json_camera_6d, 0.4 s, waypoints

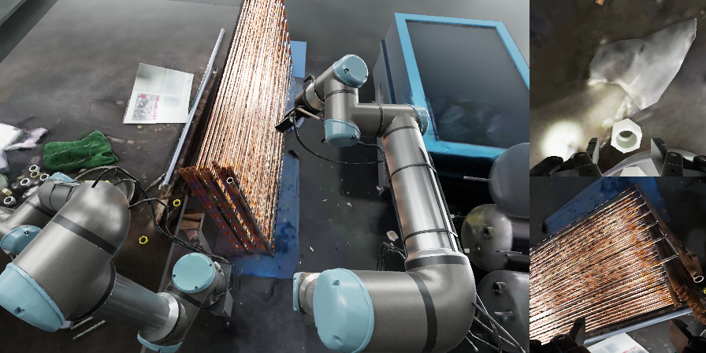R 66 -178 899, -42 18 89, -60 68 -42, 87. L -691 198 993, 13 32 94, -82 -50 28, 58. Camera 1037, 2 -52 -86
{"right": {"position": [0.066, -0.178, 0.899], "rotation": [0.685, 0.706, 0.179, -0.595, 0.684, -0.422], "gripper": 0.087}, "left": {"position": [-0.691, 0.198, 0.993], "rotation": [-0.556, 0.808, -0.196, -0.821, -0.498, 0.279], "gripper": 0.058}}

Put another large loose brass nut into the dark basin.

{"right": {"position": [0.066, -0.178, 0.899], "rotation": [0.685, 0.706, 0.180, -0.595, 0.684, -0.422], "gripper": 0.087}, "left": {"position": [-0.689, 0.208, 1.038], "rotation": [-0.525, 0.825, -0.207, -0.843, -0.473, 0.255], "gripper": 0.057}}
